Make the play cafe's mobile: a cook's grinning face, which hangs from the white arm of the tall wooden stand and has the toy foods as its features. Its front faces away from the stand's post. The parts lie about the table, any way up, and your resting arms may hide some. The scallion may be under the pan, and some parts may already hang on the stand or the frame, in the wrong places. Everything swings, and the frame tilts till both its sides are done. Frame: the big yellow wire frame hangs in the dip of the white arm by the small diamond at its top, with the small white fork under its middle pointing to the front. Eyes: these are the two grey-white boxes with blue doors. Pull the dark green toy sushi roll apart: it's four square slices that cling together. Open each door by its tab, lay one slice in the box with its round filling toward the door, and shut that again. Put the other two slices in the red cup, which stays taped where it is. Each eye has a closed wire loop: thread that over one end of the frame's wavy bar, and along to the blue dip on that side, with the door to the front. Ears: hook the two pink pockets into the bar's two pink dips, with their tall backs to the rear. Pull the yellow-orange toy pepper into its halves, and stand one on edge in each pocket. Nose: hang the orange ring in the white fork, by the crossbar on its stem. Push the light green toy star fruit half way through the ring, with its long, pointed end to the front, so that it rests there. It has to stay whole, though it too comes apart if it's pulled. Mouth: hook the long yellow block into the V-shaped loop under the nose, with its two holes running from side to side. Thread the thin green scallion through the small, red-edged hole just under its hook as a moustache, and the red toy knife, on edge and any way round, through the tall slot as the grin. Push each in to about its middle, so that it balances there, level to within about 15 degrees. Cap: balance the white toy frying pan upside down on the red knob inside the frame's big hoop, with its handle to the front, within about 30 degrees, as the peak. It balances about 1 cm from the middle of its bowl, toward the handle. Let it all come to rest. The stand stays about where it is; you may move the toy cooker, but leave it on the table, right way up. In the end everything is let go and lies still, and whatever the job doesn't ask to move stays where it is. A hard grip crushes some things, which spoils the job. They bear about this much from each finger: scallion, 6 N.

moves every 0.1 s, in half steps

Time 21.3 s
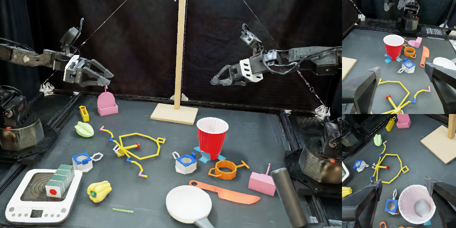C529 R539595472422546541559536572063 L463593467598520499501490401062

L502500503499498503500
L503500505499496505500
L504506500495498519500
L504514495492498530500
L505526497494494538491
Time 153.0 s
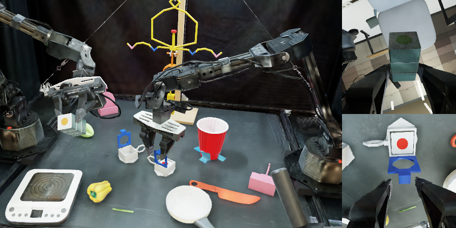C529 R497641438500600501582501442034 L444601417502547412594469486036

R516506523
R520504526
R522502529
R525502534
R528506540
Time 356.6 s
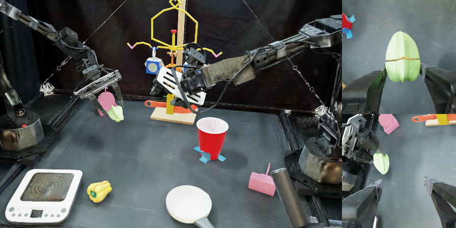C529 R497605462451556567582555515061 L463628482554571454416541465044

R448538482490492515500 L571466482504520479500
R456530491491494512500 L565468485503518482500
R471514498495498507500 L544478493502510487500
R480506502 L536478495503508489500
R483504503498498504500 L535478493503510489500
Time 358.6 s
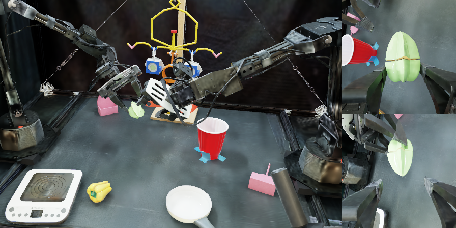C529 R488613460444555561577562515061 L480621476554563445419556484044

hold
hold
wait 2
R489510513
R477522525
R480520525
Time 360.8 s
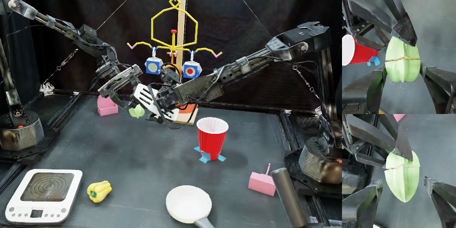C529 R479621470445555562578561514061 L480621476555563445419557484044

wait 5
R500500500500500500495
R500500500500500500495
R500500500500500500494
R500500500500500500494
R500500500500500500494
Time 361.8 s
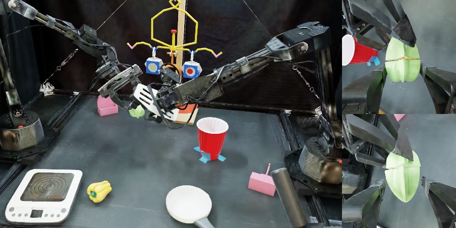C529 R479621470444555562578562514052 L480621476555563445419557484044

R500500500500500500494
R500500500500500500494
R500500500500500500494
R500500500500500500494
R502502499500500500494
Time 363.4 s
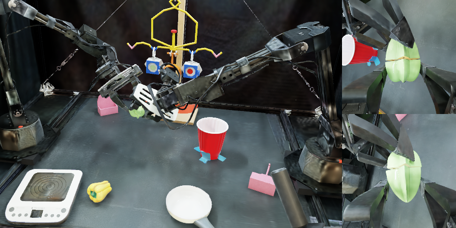C529 R479621470444555562577562515042 L480621476555563445419556484047

L500500500500500500518
L499500498500500500511
hold
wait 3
L488486516502498499500
L476470530
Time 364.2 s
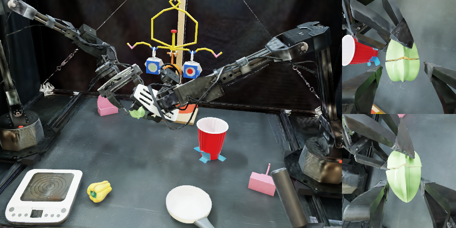C529 R479621470444555562577562515042 L480620476554563445419557485061

L464456542
L460452546
L467458535
L475468524501500502500
L486480512
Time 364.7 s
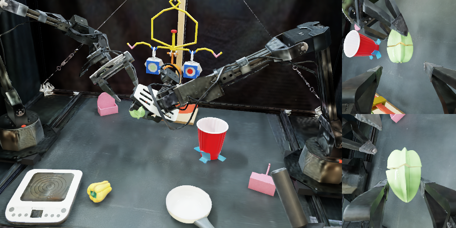C529 R479621470444555562577562515042 L473612483555563445419556484061

L493488508
L498494508
L499496505
L500496507
L501496506
L499496505
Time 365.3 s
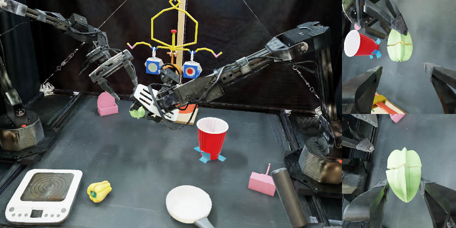C529 R479621470444555562577562515042 L472611483554563445419556485061

L499496503
hold
hold
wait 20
L498490476501508495500
L495478447504516491500
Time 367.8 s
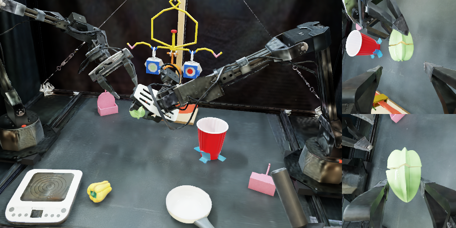C529 R479621470444555562577562515042 L472610482555563445420558486061

L490466427505524488500
L487460417505526485500
L485466430504522486500
R515490514500506504500 L486466432504522486500
R530478529501514509500 L487464429504522484500
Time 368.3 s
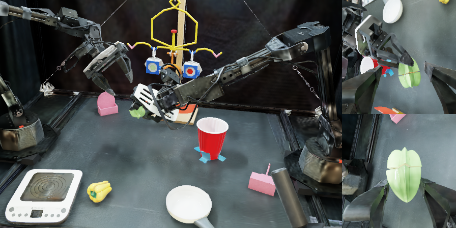C529 R480621471444554563576563513042 L470600468553560440426567502061

R538474533501516509500 L487468434504522486500
R548462544501520513500 L489468433504522486500
R557460550502524515500 L493466432504522484500
R554460550502524515500 L496468438504520484500
R556460549502524515500 L495476443504518486500
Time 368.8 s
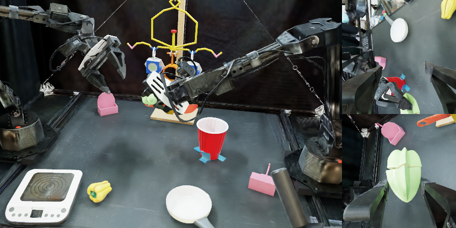C529 R489613480450548572570572501042 L468592454550556434436575516061

R556462544502524515500 L496482449503514489500
R553464539502522515500 L497488458502512492500
R546472531503520512500 L498492469503510494500
R540480525501518509500 L499496478501508495500
R535484521501514506500 L500496484501506495500
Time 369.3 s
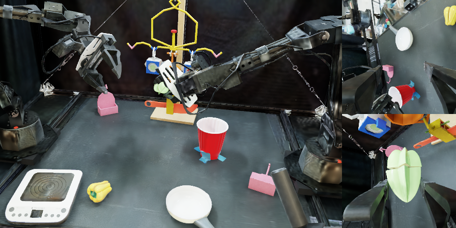C529 R497606486456543579560579491042 L467589447548555432443579523061

R529490518500512504500 L502498487
R523494519501508502500 L502502492
R516498519 L501504495
R515500521500504500500 L501504497
R514500520 L501506497501500502500
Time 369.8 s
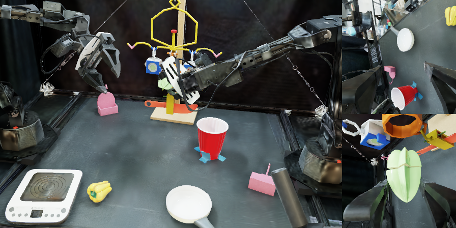C529 R500604490459542581558581488042 L467588446548554431444579524061

R512500521501502502500 L501508497
R511502515 L501506497
R509502508 L500506500
R509502504 L500506500
R508504502 L501504502
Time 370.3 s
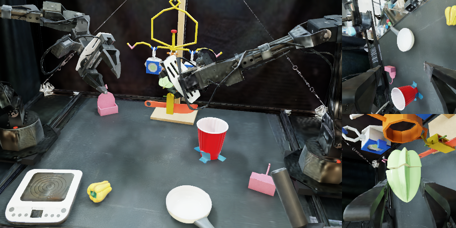C529 R500604492459541582556582488042 L467588446548555432444579524061

R508502502
R508502502 L500504500
R505502501
hold
hold
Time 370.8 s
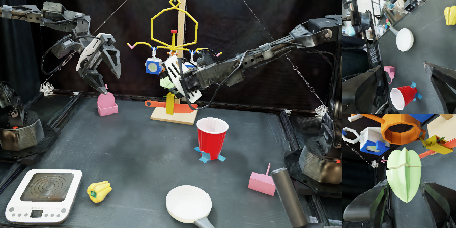C529 R501604492459541582557581488042 L467589446548555432444579524061

hold
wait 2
R499500510
R500500521
R501500518
R502500520
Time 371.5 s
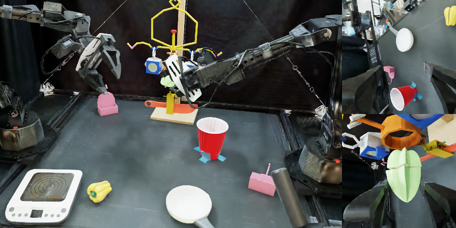C529 R502604495459541582557581487042 L467589446548555432444579524061

R500500516
R499498519501500502500
R501500513
R500500512
R499500514
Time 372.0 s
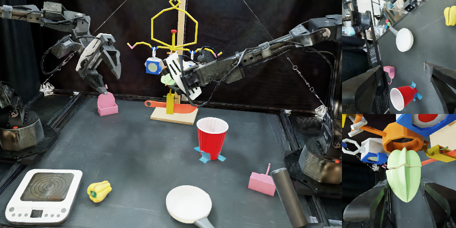C529 R502604498459540582556582488042 L467589446548555432444579524061

R500502516
R499502514
R500502507
hold
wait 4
R500506512
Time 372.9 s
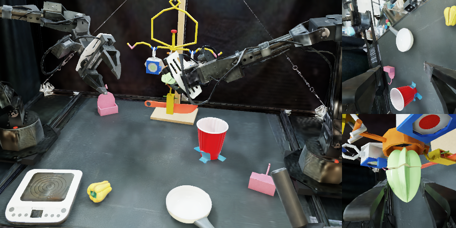C529 R502604500459540582556582488042 L467589446548555432444579524061

R501510522503500498500
R505510532505502497500
R505512529505502497500
R504514519
R503514517
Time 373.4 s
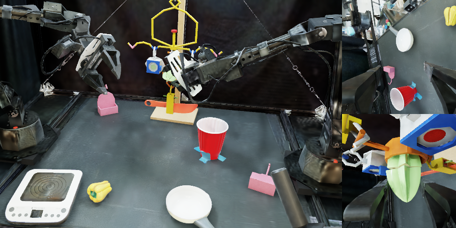C529 R503603505459538583556582490042 L467589446548555432444579524061

R502514515502500496500
R504514519
R505514516502500496500
R506514518503502498500
R505514513
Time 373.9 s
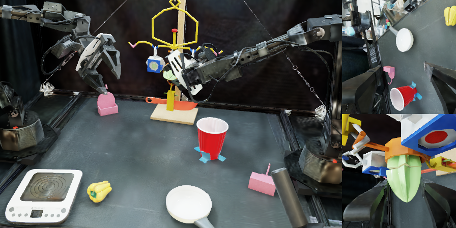C529 R504603509460536584557582493042 L467589446548555432444579524061

R504512511
R505512509503502498500
R504512507
R503514505
R502512503
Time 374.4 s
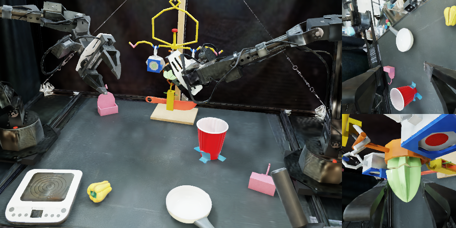C529 R504603510460534585557582494042 L467589446548555432444579524061

R504512502
R504514502
R503510501
R501506502
R500504500
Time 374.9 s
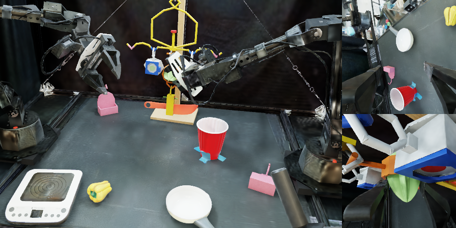C529 R504605510461534585557582494042 L467589446548555432444579524061

hold
hold
hold
hold
hold
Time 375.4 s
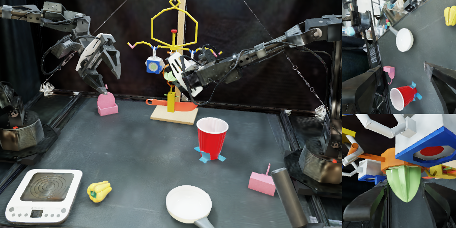C529 R504605510461534585558582494042 L467589446548555432444579524061

hold
hold
hold
hold
hold
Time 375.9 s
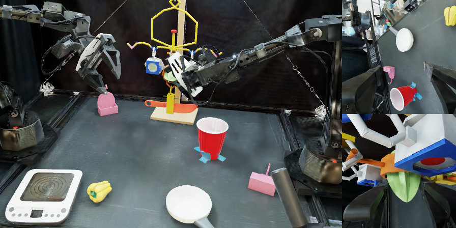C529 R504605510461534585558582494042 L467589446548555432444579524061

hold
hold
hold
hold
hold
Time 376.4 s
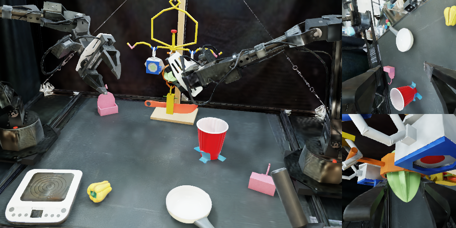C529 R504605510461534585558582494042 L467589446548555432444579524061

hold
hold
R500498500498500501521
R500500500500500500521
R500500500500498500514
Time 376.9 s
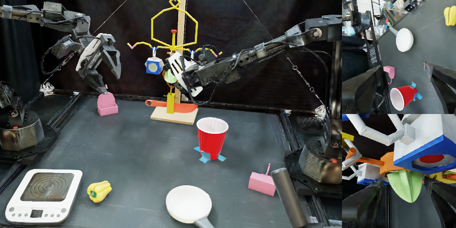C529 R504605510461535585557582493061 L467589446548555432444579524061

hold
hold
hold
hold
R506488478
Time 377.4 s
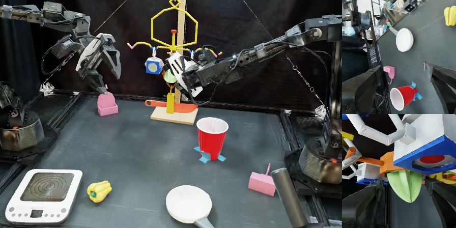C529 R504606510460535585558581493062 L467589446548555432444579524061

R510478462499500503500
R511474459
R509474456
R511478463
R513480467
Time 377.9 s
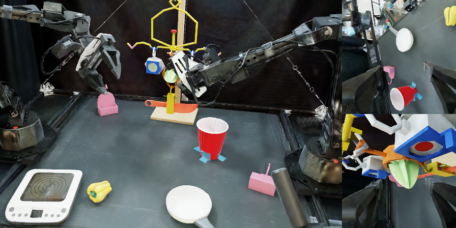C529 R507602504461535585557582493062 L467589446548555432444579524061

R511482471
R508486474
R505488481
R505492481
R508492482
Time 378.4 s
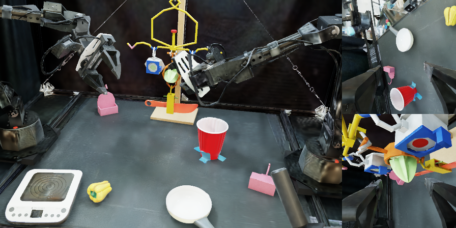C529 R509601500461535585557582493062 L467589446548555432444579524061

R509492479
R507492480501498497500
R504494486
R501494490
R500494493
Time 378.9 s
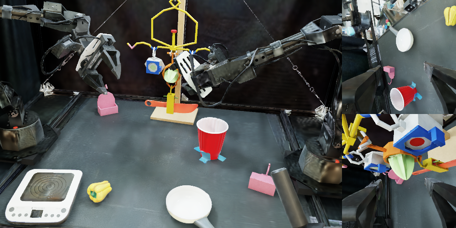C529 R510601499461535585558581493062 L467589446548555432444579524061

R499494491
R499496491
R499496494
R498498497
hold
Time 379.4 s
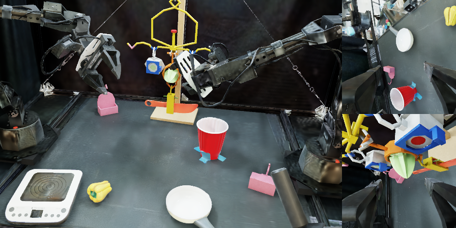C529 R510600498461535585558581493062 L467589446548555432444579524061

hold
hold
R514506485498496492500 L497508515494492501500
R526512469497490483500 L495514531488482503500
R538520450495484475500 L489524548483472503500
R544526440493480472500 L485530555480466502500
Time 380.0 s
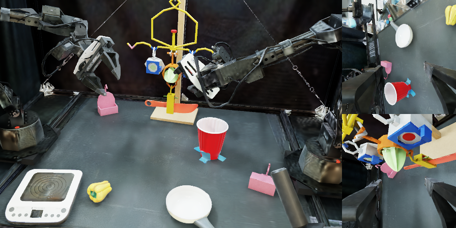C529 R515602492459541582567574497062 L466592451554551433440579512061

R533522453494486478500 L488524539485474502500
R536526454494484478500 L486526540483474503500
R542530448493482472500 L483530547481470504500
R533524458494484478500 L486524540486476504500
R534526455494482478500 L486526540486474504500
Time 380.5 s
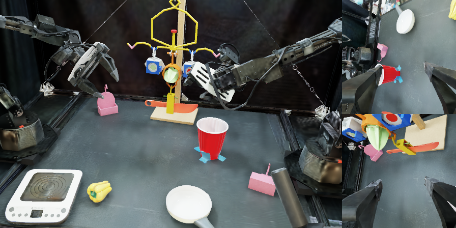C529 R523606481457551575580560504062 L463598460566546440437577490061

R543530450494480473500 L484530544481472504500
R531526459493484481500 L487524538485476502500
R532528456493482481500 L485528541483474503500
R542534453494478473500 L482534545480470505500
R532526460495484480500 L485526539484476505500
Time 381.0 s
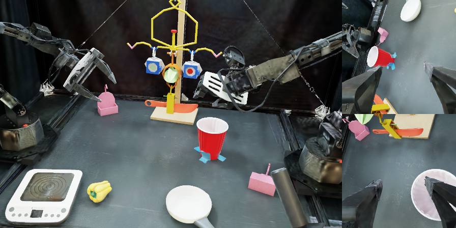C529 R531610472456561566588546515062 L459604470576541450440573468061

R533528458495482480500 L485528541483474503500
R542534453495476475500 L481534543481470504500
R532526463495482480500 L485526534485476502500
R534530459495482480500 L483526538483474503500
R542536453495476475500 L480530542480470502500
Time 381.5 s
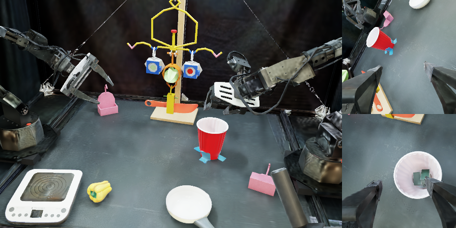C529 R539615463457569558590532529062 L456610478584538461446567449061

R549540441493470472500 L476536553477464504500
R553542439492468470500 L474538554477462504500
R554542441492468470500 L475538552474462503500
R555542440492468470500 L474538550476460502500
R554542441491468473500 L474538550476460502500
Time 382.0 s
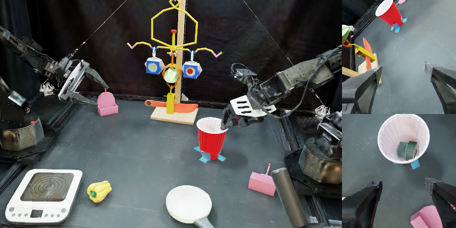C529 R550622450460581543585515551062 L451618490592535481463555425061

R555542443491466473500 L474538550476462502500
R556542445491466473500 L472538551474462503500
R556542445491466473500 L470538548474462503500
R557542444491466473500 L469540546475462505500
R557542444491466473500 L469540546475462505500
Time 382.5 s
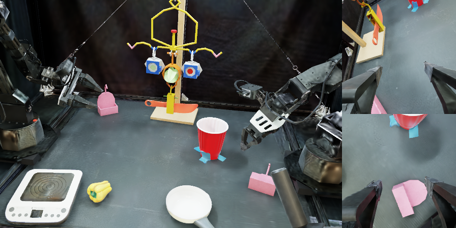C529 R562629438466590527569504573062 L444626501593536501486540409061

R557540446490466476500 L469540546474462503500
R555538447491466477500 L466540545474462503500
R550534455492470479500 L466540545474462503500
R545530458493474481500 L463542544474462503500
R535526468495480484500 L461540548474462503500
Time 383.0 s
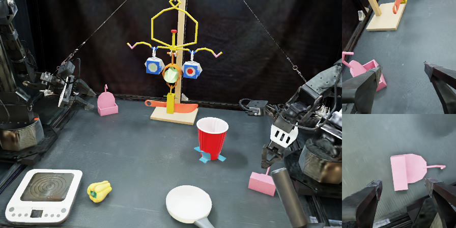C529 R573635427473595514548500587062 L437634512589541521512523403061

R527522475496484489500 L457536553476460502500
R515516487498492492500 L457536550478462501500
R508512493 L463532544479466500500
R502510496 L471526533485476502500
R502508496 L478522529489482502500
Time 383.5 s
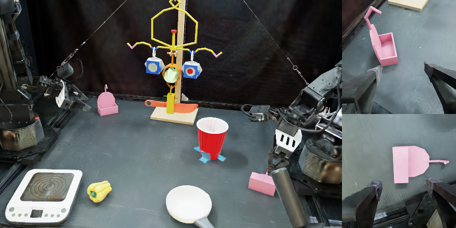C529 R576636425475596512543500590062 L429641521581547535536508407061

R502508496 L482518529491484501500
R502508496 L486516524493486500500
R502508499 L489512520493488500500
R502506499 L491508512496492500500
L497508511
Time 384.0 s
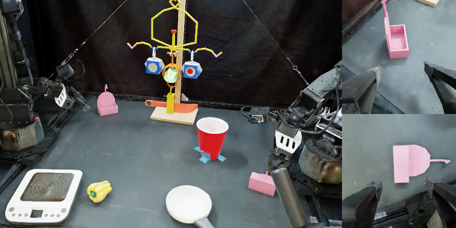C529 R576637425476596512543500590062 L427645525577550540545502411061

L502510508498496501500
L508510507
L512510505500500500500
L511508503
L507502500
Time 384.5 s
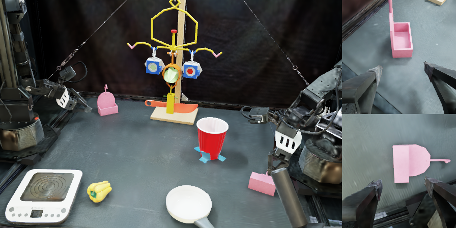C529 R576637425477597512544500590062 L428647527576551541548500412061

L505500497
L503498498
L505498497
L505498497
L503498498
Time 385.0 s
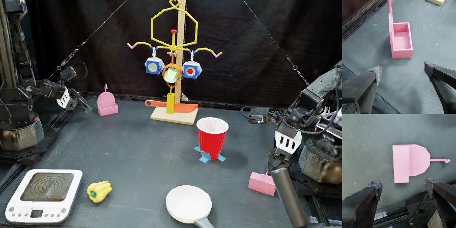C529 R576637425477597512544500590062 L428647527576551541547501412061

hold
hold
hold
hold
L517508509
L532520516
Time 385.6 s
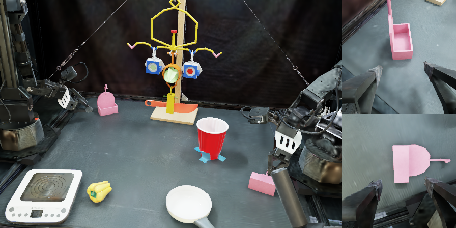C529 R576637425477597512544500590062 L430648528576550541547502412061

L529518511
L526518513
L523516516
L523514512
L521512509
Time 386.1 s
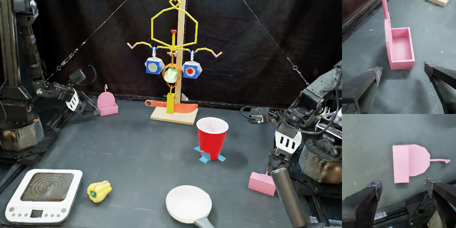C529 R576637425477597512544500590062 L435651530576550541546502411061

L517512509
L517512509
L514510508
L513510506
L513510506
